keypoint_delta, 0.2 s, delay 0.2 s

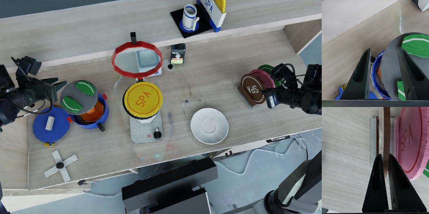R 370 673 319, -31 78 54, 87 0 49, 6. L -334 607 323, 40 59 70, 90 -12 -41, 32. Camera 792, 0 93 36, 100 0 0

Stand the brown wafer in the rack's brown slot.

R500502500488501491517501507 L521506486517497496475497515
